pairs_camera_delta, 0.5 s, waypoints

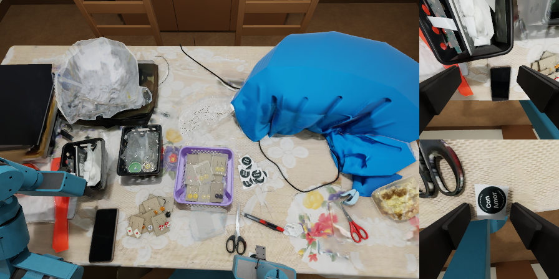R 136 381 644, 3 41 91, 98 16 -10, 51. L -396 155 627, 3 39 92, 100 0 -4, 72. Camera 766, -3 -40 -92

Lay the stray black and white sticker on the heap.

R: position x=+2 y=+1 z=+7 rotation rx=+0.2 ry=+0.1 rz=+0.0 grip=+1 | L: position x=+0 y=+0 z=+0 rotation rx=-0.1 ry=+0.0 rz=+0.0
